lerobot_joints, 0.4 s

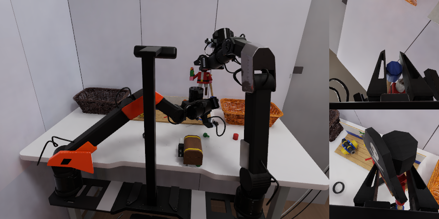R joints 18 102 -108 36 9 0, 425 -164 300, 75 41 -51, 43 -90 -10, 37. L joints -65 144 -108 -37 32 154, 376 -223 164, 85 -52 -3, 45 76 -46, 20. Camera -556 -117 520, 90 13 -41, 14 -99 1
{"right_j1.pos": 17.7, "right_j2.pos": 102.3, "right_j3.pos": -108.3, "right_j4.pos": 35.8, "right_j5.pos": 9.4, "right_j6.pos": 0.0, "right_grip.pos": 39, "left_j1.pos": -64.8, "left_j2.pos": 144.3, "left_j3.pos": -108.1, "left_j4.pos": -37.5, "left_j5.pos": 31.7, "left_j6.pos": 154.3, "left_grip.pos": 22}

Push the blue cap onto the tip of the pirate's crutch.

{"right_j1.pos": 17.6, "right_j2.pos": 104.3, "right_j3.pos": -112.9, "right_j4.pos": 41.0, "right_j5.pos": 9.8, "right_j6.pos": 0.1, "right_grip.pos": 0, "left_j1.pos": -64.5, "left_j2.pos": 143.9, "left_j3.pos": -107.8, "left_j4.pos": -38.6, "left_j5.pos": 31.8, "left_j6.pos": 154.3, "left_grip.pos": 0}
